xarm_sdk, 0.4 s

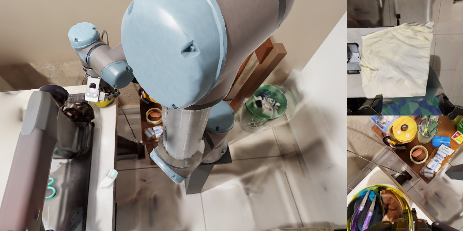R 342 -488 59, 5 -5 -100, -70 71 -7, 7. L 376 337 413, 46 1 -89, 2 100 3, 87. Camera 142 14 765, -4 -49 -87, -99 10 -1
right.set_servo_cartesian([342.4, -487.8, 59.1, -176.1, 0.0, -135.1])
right.set_gripper_position(67)
left.set_servo_cartesian([375.8, 337.4, 413.3, 178.4, 27.3, 178.0])
left.set_gripper_position(844)

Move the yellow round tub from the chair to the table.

right.set_servo_cartesian([340.6, -487.2, 56.1, -176.2, 0.0, -135.1])
right.set_gripper_position(213)
